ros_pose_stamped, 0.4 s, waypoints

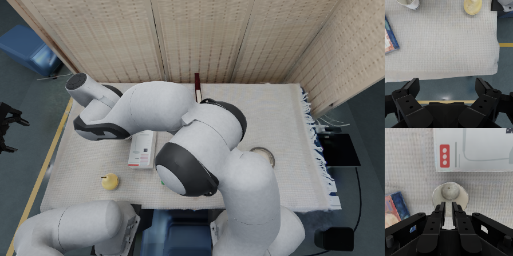R 400 308 133, 1 0 -100, -100 -5 -1, 12. L 246 529 333, 0 0 -100, -100 -1 0, 85. Camera 79 -67 884, 40 2 -91, 7 -100 1
right_pose: {position: {x: 0.4001, y: 0.3077, z: 0.1329}, orientation: {x: -0.723, y: 0.691, z: -0.005, w: 0.004}}
right_gripper: {position: 0.0116}
left_pose: {position: {x: 0.2459, y: 0.5294, z: 0.3327}, orientation: {x: 0.710, y: -0.704, z: 0.002, w: 0.001}}
left_gripper: {position: 0.0849}

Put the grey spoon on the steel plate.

right_pose: {position: {x: 0.3983, y: 0.3064, z: 0.1352}, orientation: {x: -0.725, y: 0.688, z: -0.002, w: 0.001}}
left_pose: {position: {x: 0.2459, y: 0.5295, z: 0.3326}, orientation: {x: 0.711, y: -0.704, z: 0.003, w: 0.000}}
